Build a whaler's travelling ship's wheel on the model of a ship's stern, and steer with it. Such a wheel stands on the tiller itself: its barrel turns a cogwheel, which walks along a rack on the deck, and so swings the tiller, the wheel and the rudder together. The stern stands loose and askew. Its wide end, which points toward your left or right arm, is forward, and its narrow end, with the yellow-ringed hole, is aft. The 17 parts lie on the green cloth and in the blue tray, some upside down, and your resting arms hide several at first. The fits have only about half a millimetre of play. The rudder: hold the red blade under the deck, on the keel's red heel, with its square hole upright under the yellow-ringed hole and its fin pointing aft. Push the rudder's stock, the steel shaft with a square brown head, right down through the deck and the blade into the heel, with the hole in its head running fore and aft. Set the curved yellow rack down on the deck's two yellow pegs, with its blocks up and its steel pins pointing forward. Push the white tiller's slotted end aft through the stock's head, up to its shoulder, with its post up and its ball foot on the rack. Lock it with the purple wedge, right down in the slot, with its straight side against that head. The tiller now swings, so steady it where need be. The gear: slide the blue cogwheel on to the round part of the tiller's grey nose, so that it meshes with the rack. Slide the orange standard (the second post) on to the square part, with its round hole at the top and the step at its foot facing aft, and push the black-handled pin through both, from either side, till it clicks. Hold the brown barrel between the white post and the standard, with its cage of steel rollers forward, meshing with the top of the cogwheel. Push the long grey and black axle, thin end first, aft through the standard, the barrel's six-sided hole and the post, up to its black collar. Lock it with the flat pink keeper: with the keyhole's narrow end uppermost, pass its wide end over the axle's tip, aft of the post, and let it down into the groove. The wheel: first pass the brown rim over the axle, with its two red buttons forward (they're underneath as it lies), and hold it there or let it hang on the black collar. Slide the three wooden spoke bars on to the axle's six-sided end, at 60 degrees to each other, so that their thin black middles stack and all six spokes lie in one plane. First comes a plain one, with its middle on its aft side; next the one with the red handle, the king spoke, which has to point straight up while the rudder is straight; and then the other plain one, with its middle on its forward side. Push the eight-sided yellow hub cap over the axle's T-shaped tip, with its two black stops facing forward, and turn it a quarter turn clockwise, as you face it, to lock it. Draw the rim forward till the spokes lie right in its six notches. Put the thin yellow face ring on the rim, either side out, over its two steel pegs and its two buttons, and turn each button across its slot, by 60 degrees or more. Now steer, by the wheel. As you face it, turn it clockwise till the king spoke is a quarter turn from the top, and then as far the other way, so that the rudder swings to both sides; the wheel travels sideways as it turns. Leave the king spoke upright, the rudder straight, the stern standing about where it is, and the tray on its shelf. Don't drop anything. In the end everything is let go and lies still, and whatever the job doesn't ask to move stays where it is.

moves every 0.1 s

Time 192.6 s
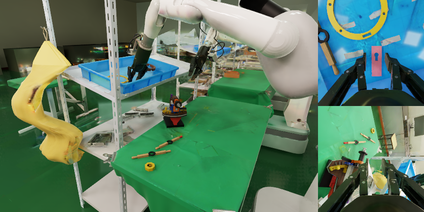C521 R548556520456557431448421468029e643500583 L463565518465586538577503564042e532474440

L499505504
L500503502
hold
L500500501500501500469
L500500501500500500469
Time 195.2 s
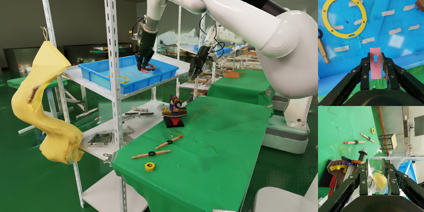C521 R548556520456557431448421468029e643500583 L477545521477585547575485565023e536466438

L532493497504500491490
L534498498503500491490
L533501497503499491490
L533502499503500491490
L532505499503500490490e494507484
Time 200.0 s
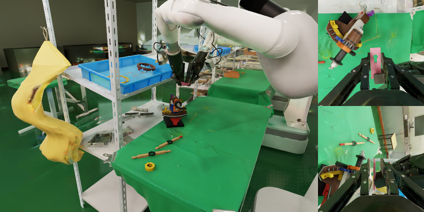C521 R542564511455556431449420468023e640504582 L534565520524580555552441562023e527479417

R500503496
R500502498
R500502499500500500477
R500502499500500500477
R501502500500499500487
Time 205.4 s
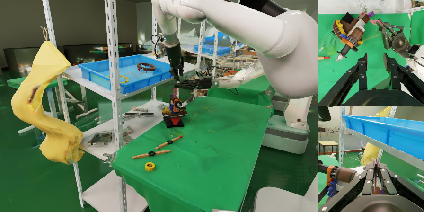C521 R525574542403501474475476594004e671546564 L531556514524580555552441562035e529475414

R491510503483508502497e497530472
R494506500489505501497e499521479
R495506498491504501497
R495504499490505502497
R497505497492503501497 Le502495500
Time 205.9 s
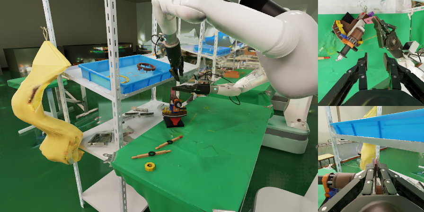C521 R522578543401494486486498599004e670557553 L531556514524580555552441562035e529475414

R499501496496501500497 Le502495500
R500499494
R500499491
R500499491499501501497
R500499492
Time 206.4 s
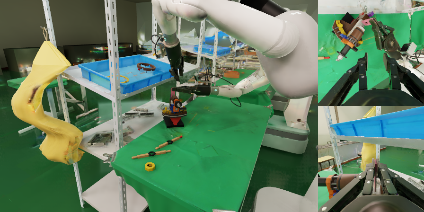C521 R522579540401493487487500599004e671559550 L531556514524580555552441562035e529474414

R500500494
R500499499
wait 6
R500499498
R501499497500499501497
R501499496
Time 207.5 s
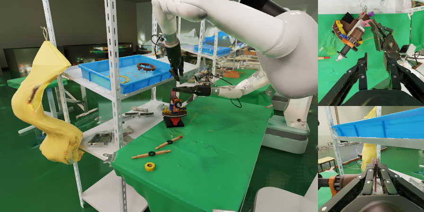C521 R522579539401492487487501599004e671560549 L531556514524580555552441562035e529474414

R501500495500498500497
R501499493
R501499494
R501500494
R501501494
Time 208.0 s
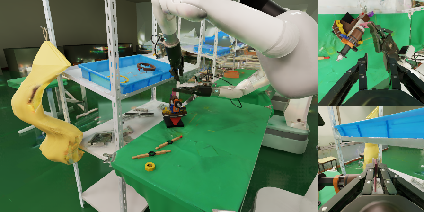C521 R523579536401492486486501599004e671560549 L531556514524580555552441562035e529474414

R500500493
R500499493
R501499493
R501500493
R500500495
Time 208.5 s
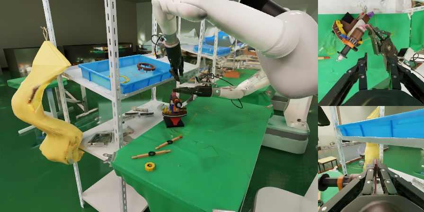C521 R523579534401492486486501599004e672561548 L531556514524580555552441562035e529474414

R500500498
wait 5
R500501499
R500503499
R500504499500500501497
R500505499
R500505499
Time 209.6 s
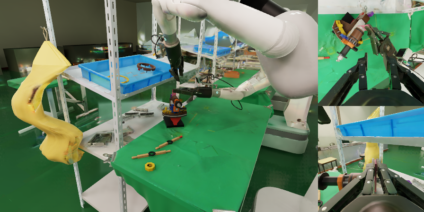C521 R523580534401491486486501599004e671561547 L531556514524580555552441562035e529474414

R500506499500499500497
R500504499
R500503499500499501497
R500502499
hold
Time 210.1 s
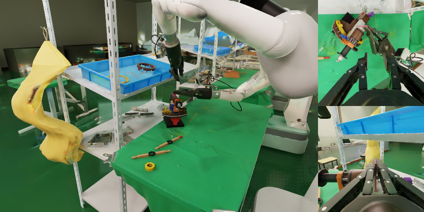C521 R523582534402490485485500599004e669562546 L531556514524580555552441562035e529474414

hold
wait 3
R500500500500500500514 L489497502501501504500
R500500500500500500514 L477494505501501509500
R500500500500500500512 L468491508501501511500
L466490509501501512500
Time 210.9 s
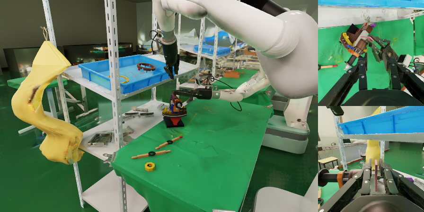C521 R523582533402490484484500599017e669562546 L521553516515581556560447560035e530472415

L468491507501501512500
R504500502 L467491507501501512500
R509501503 L465491507501501512500
R512502504 L464491507501501513500
R508502503 L477494504501501508500
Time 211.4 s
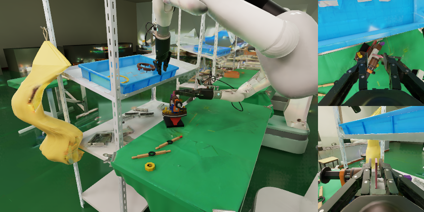C521 R526582533402490484484500599017e671561547 L505549520499582558571459558035e531469418

R509501503 L477496504501501508500
R513501504 L470496505500501511500
R515502504 L464494507500501513500
R509501503 L478496504500501508500
R508501504 L477499503500501508500
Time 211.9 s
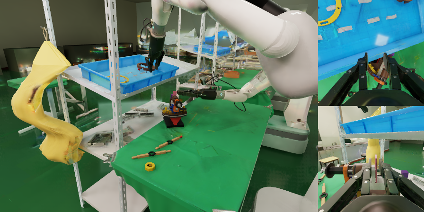C521 R531582534402490484484501599017e674560547 L491547523487580559578472556035e531468420

R509501504 L469501505500502511500
R511502504 L463502506500502512500
R508502503 L477502504500501507500
R504501503 L477502504500501508500
R501500502 L470503506500502511500
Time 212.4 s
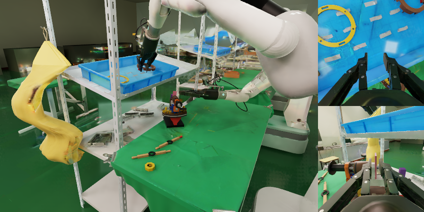C521 R534583534402490484484501599017e676559547 L477547526475576560583486553035e531470421

R501500502 L464504506499502513500e494514504
L477503503499501508500e495511504
L481503505499502506500
L478503506499502507500
L478504506500501507500
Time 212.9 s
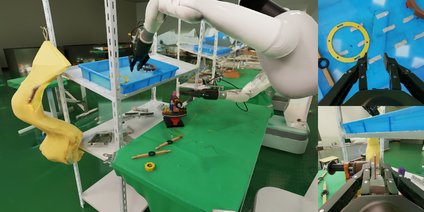C521 R534583535402490485484501599017e676559547 L464548529465572560586499551035e529475424

L482503505500501506500
L486503503499501505500
L490504504499501503500
L494506504
L496506504
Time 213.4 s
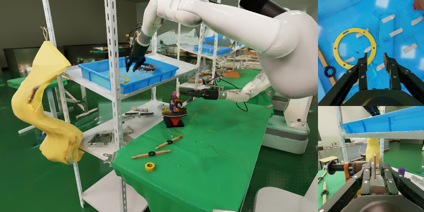C521 R534583535402490485484500599017e676559547 L458550531462570560587505549035e528478427

L497505505
L496505505500500501500
L497506505
L497505503
L499503501
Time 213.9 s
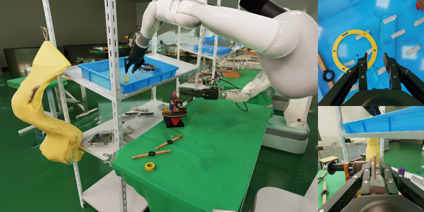C521 R534583535402490485484500599017e676559547 L456552533461570560587506549035e528480429

hold
hold
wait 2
L496507506500500500492
L492514511500500500492
L496512509500500500494
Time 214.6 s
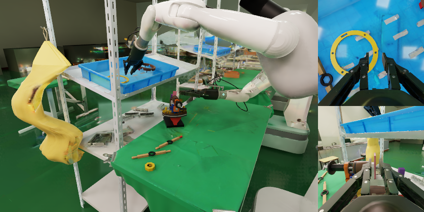C521 R534583535402490485484500599017e676559547 L454555535461570560587506549029e528482433

L497509508
L494509508
L495511508
L498507506
L499506504
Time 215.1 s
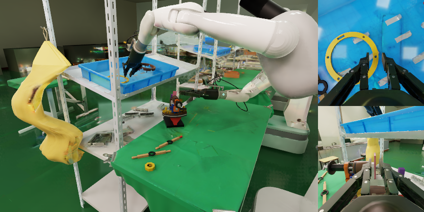C521 R534583535402490485484500599017e676559547 L452558539461570560587507549028e528486438

L498505504
L498506505
L498506505
L498506505
L498505504
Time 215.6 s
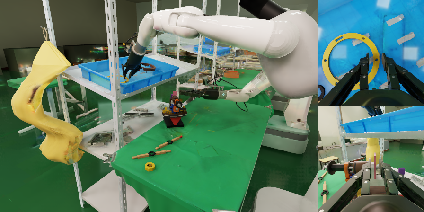C521 R534583535402490485484500599017e676559547 L450561541461570560587507549028e529488442

L500503502
hold
L501501500500501500477
L501501500500501500477
L500501499500500499485
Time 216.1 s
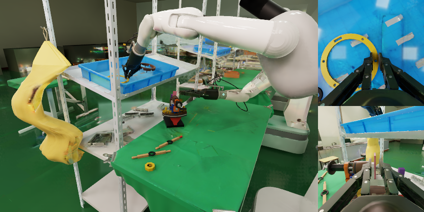C521 R534583535402490485484500599017e676559547 L450561541461570560587507549014e529489443

L500501498500500499492
L501501500500500500492
L501501501500500500492
hold
hold
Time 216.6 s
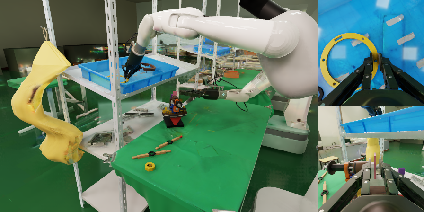C521 R534583535402490485484500599017e676559547 L450561541461570560587506549013e529488443

hold
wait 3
L502489498
L504477497
L507469486500503500490
L510471475499505499490
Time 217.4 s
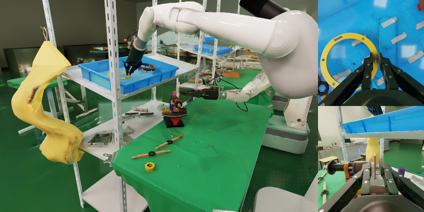C521 R534583535402490485484500599017e676559547 L454555537464571560589506546013e529484439

L510478467499505499490
L513481470500506499490
L513484468500506499490
L507487478501503499490
L509489479501503499490
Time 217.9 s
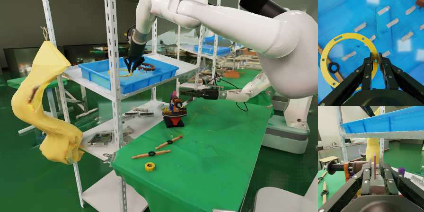C521 R534583535402490485484500599017e676559547 L460549523471573562593505537013e527479424

L515489475500506499490
L515486469500506500490
L510489478501503500490
L513492480501505500490
L519494476501507500490
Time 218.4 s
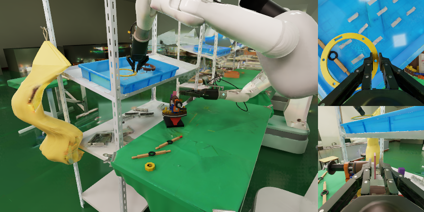C521 R534583535402490485484500599017e676559547 L469546511479574564596504527013e528479411

L521494472501507500490
L513494480501504501490
L514495482502505501490
L520497478502507501490
L523499473502507501490
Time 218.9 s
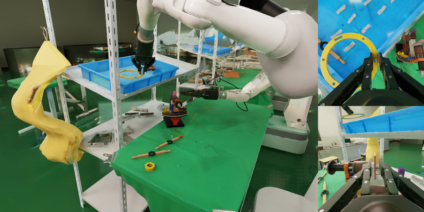C521 R534583535402490485484500599017e676559547 L479546499486574566599505515013e530481397

L516498482502505501490
L515498481502504502490
L519498478501506502490
L521499473501507502490e510513473
L515497482502504501490e507511480
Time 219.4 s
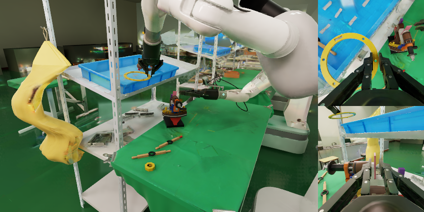C521 R534583535402490485484500599017e676559547 L489547487492572568600507504013e534486384

L513502479501504502490
L516503475501506503490
L520504471502506502490
L513502481502503501490
L512506481501503501490
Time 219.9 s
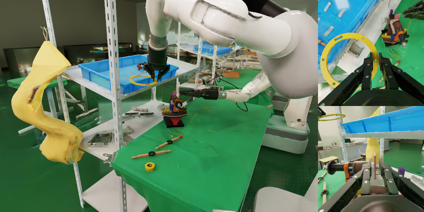C521 R534583535402490485484500599017e676559547 L497550476496572569599510496013e539490375

L514511478500505502490
L516515473500505501490
L511509482500503501490
L510512484500503500490
L511518481500504500490
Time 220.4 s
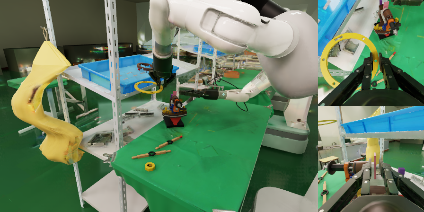C521 R534583535402490485484500599017e676559547 L505558465501573569598512486013e544495368

L512524477499504499490
L508516484
L508516486500502499490
L510521484500503499490
L511526480499503498490
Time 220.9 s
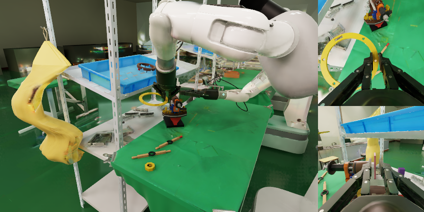C521 R534583535402490485484500599017e676559547 L510570456507574567597510479013e547499364

L507517486
L507518486499502499490
L508522484499503500490
L511527480498503499490
L506518487
